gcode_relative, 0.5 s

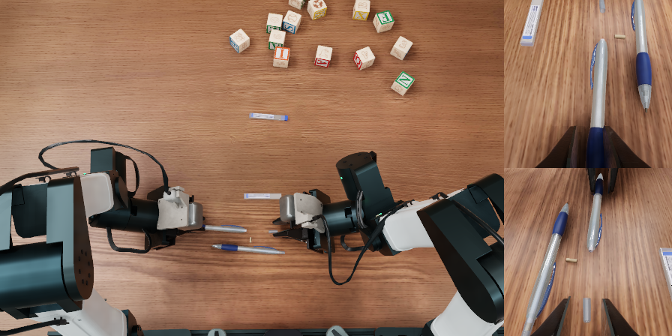R 206 -3 25, -4 86 -51, 100 2 -4, 22. L 218 146 14, 0 -79 -61, -100 -1 2, 19. Camera 30 54 898, 32 -1 -95, -1 -100 0

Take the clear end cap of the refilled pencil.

T1 G91 G1 X0.3 Y-5.3 Z7.9 A0.0 B0.0 C0.2 S22.3
T2 G91 G1 X0.1 Y-0.1 Z0.5 A0.0 B0.0 C0.0 S18.6
